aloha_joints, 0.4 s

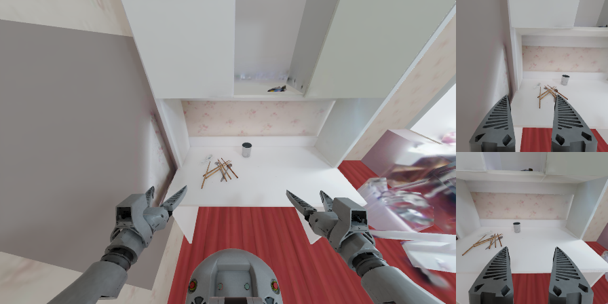R joints -128 4 9 -163 5 -17 5, 343 -271 258, 93 -3 -37, -3 -100 1, 119. L joints 127 -4 -8 -163 -6 16 -6, 353 258 275, 94 0 -33, 1 -100 2, 119. Base. Camera 56 23 699, 78 1 -63, 0 -100 -1
[2.219, -0.073, -0.132, -2.852, -0.098, 0.276, -0.101, 0.99, -2.236, 0.063, 0.154, -2.842, 0.095, -0.290, 0.083, 0.99, 0.000, 0.000, 0.000]

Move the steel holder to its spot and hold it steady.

[2.219, -0.073, -0.132, -2.852, -0.098, 0.276, -0.101, 0.99, -2.236, 0.063, 0.154, -2.842, 0.095, -0.290, 0.083, 0.99, 0.010, -0.007, 0.001]
